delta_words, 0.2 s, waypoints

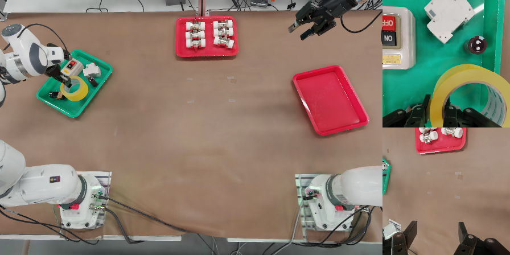R 351 648 556, -55 83 -8, 84 55 -1, 60. L -625 962 549, 0 100 -3, 88 -2 -47, 19. Camera 1047, -2 95 32, 100 2 0

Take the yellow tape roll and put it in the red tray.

R left 27 down 13 near 5 tipaway 2 cw 1 tipleft 7 close 6 L right 33 up 80 ccw 1 tipright 3 close 19
